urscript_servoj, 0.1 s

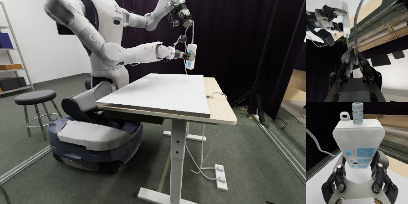R joints -56 -100 37 -63 -64 13 14, 550 241 170, 75 64 -15, 64 -77 -10, 77. L joints 13 -34 -37 -95 -167 3 86, 529 286 367, 48 -13 -87, 53 83 17, 7. Camera 614 -804 222, -30 88 -36, 95 31 -2
servoj([-0.9740, -1.7439, 0.6372, -1.1024, -1.1219, 0.2210, 0.2444]) # right
rq_move(100) # right
servoj([0.2315, -0.5968, -0.6457, -1.6521, -2.9207, 0.0488, 1.4987]) # left
rq_move(242) # left

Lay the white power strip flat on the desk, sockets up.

rq_move(154) # right
rq_move(255) # left
